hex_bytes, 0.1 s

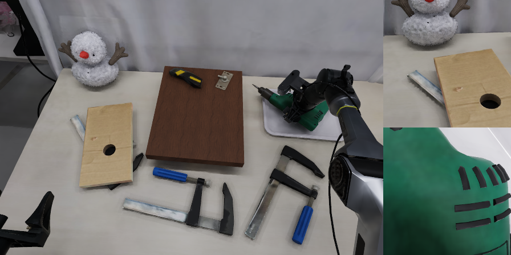R 340 627 469, 2 93 36, 69 -27 67, 78. L -327 454 125, 7 22 97, 100 3 -8, 100. Camera 664, 0 85 53, 100 0 0

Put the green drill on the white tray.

7F97FB80B7FA8017F70107DC83C86A7B96E97C4566
